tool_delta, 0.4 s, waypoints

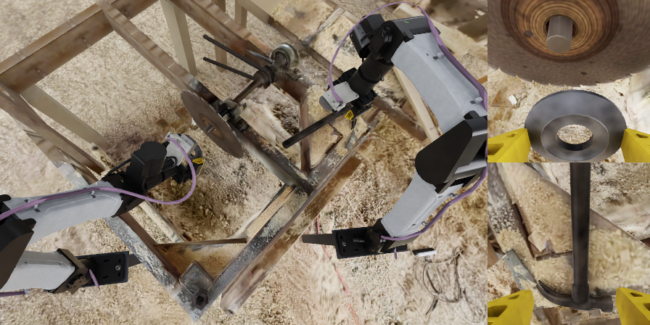R 308 588 352, -8 99 -6, -54 1 84, 58. L -125 683 233, 51 61 61, 76 0 -65, 63. Camera 722, 5 96 29, 100 -5 0

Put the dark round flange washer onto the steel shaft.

R500500500500500500501 L546497520496521502478
